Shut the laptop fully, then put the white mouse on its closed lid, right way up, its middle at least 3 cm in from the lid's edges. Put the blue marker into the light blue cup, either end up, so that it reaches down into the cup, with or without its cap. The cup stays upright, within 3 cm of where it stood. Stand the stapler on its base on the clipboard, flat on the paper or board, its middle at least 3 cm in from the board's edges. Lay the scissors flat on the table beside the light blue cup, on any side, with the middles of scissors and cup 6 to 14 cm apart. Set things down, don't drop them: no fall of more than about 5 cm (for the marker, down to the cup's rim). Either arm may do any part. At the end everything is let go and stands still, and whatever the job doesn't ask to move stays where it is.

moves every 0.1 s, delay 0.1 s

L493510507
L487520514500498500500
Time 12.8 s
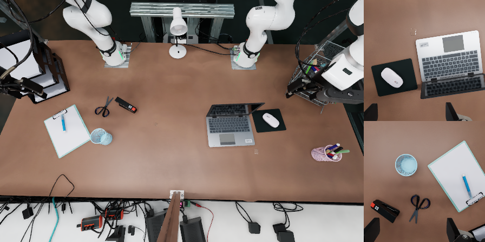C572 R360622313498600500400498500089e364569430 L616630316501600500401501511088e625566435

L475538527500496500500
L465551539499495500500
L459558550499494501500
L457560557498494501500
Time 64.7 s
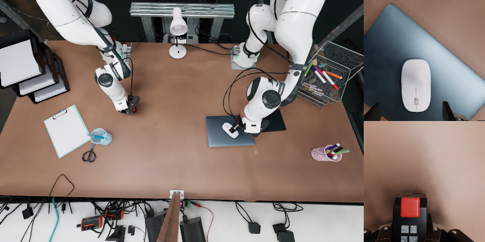C572 R410732349500600500453500412037e375577416 L581705309500600500426500433081e612580408

R457461486
R436462478
R424466473
R419473471
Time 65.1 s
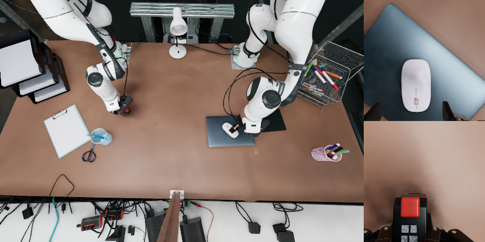C572 R398725344499600499453499412037e371575419 L581705309500600500426500433081e612580408

R420479470
R423484469
R426487468
R427491466
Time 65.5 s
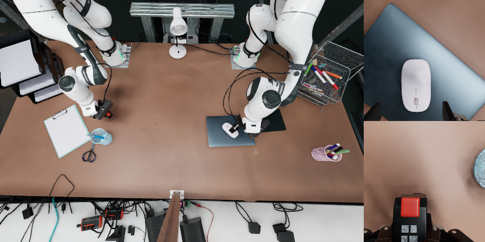C572 R371720335498600499452498412037e364574420 L581705309500600500426500433081e612580408

R428496464502499497490
R427502462502499497490
R427505461502499497490
R427509460502499497490
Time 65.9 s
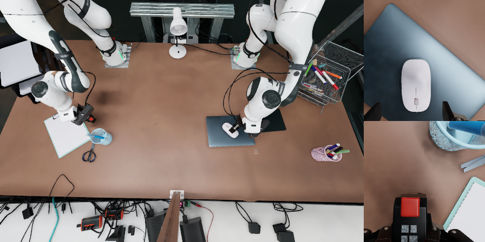C572 R347718325497600499452497412037e358577416 L581705309500600500426500433081e612580408

R427511459502499496490
R430516459502499496490
R432520459501499496490
R449525466501499496490
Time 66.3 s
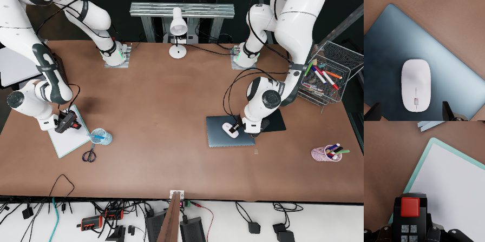C572 R323721316497600499452498412037e350584408 L581705309500600500426500433081e612580408

R465529473501499496490
R485525482501498495490
R498518488501498495490
R503511492500498496490
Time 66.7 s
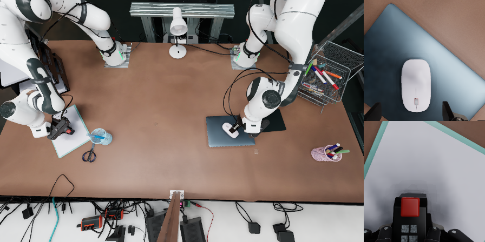C572 R311729309497600500452499412037e344593400 L581705309500600500426500433081e612580408

R504506494500499496490
R505506495500499496490
R505506495500499496490
R505506495500499496490
R505506496500499496490
R505506496500499496490
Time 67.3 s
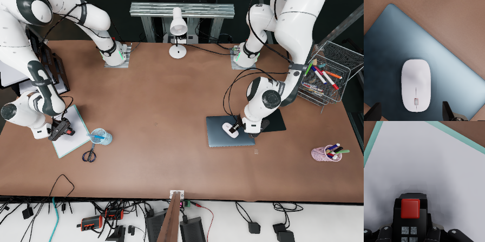C572 R310730309497600500452499412037e343594399 L581705309500600500426500433081e612580408

R505506496500499496490
R504506497500499497490
R504506498
R502500499
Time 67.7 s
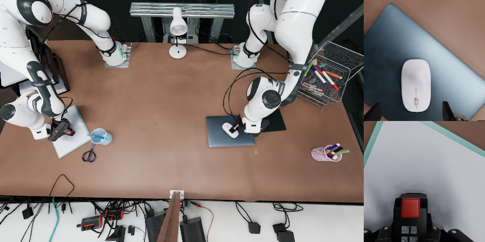C572 R311730308498600500453500412037e343595399 L581705309500600500426500433081e612580408

R500495500
R500494500500500498526
R500494501500500498526
R500482501500500498526
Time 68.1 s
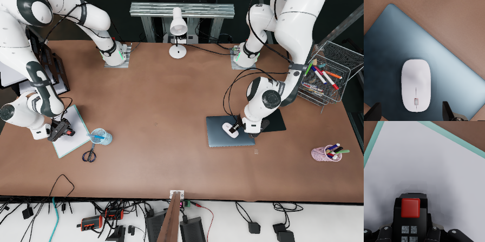C572 R311730308499600500453500412041e343595399 L581705309500600500426500433081e612580408

R500471501500500498518
R500450502
R501432504
R502419507
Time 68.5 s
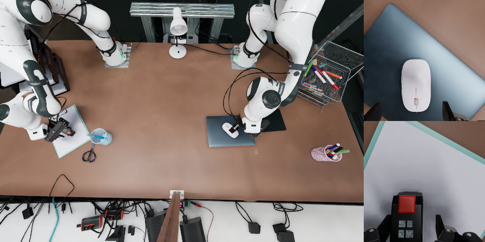C572 R310725306500600500453500412063e343593400 L581705309500600500426500433081e612580408

R503415509
R503428511
R503444512
R502467511
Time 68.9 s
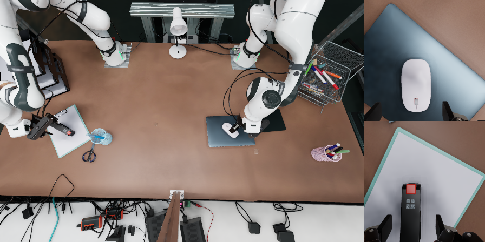C572 R310704305500600500453500412063e346586407 L581705309500600500426500433081e612580408

R501484510
R501493510
R501495509
R501495509
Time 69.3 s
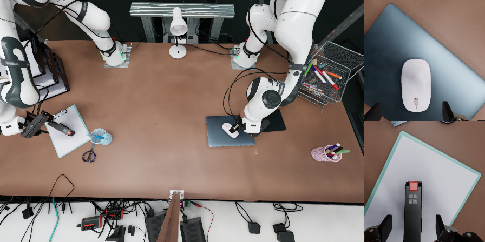C572 R310699306500600500453500412063e347583409 L581705309500600500426500433081e612580408

R501495509
R501495508
R501494507
R502494506
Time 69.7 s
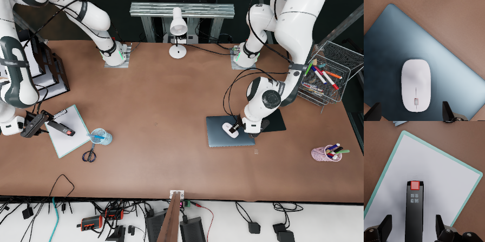C572 R310699307501600500453501412063e346583410 L581705309500600500426500433081e612580408

R502496505
R502498504
R502500503
hold
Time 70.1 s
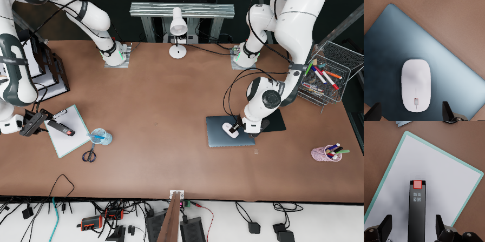C572 R311697308501600500453501412063e346582411 L581705309500600500426500433081e612580408

hold
R499501498
R499501497
R499500497
R499500497
R499500497
R499500497
R499500497
R499501498
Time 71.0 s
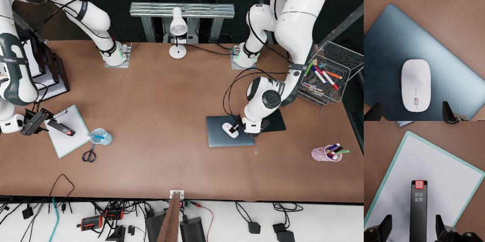C572 R311697308501600500453501412063e347582411 L581705309500600500426500433081e612580408

R499501498
hold
hold
hold
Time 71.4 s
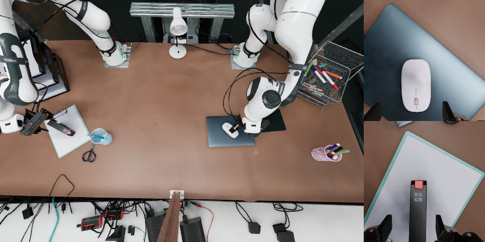C572 R311697308501600500453501412063e347582411 L581705309500600500426500433081e612580408

hold
hold
hold
hold
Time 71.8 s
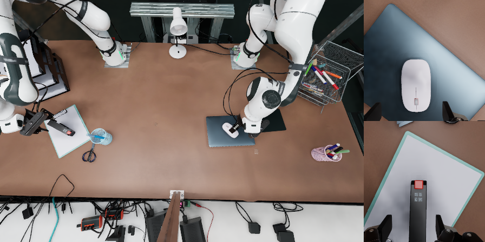C572 R311697308501600500453501412063e347582411 L581705309500600500426500433081e612580408

hold
hold
hold
hold
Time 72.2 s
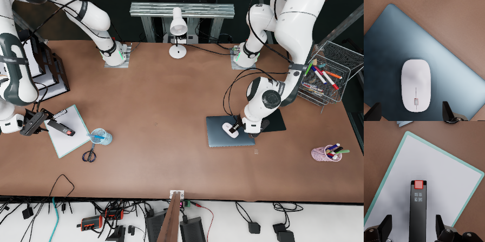C572 R311697308501600500453501412063e347582411 L581706309500600500426500433081e612580408

done
